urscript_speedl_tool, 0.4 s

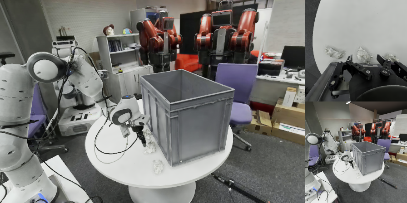R -113 653 794, 15 99 5, -39 1 92, 87. Camera 742, -3 41 91, 100 7 0

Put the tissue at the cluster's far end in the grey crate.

speedl(in_tool([-0.002, 0.001, 0.001, 0.00, -0.01, 0.01]), a=5)
rq_move(0)
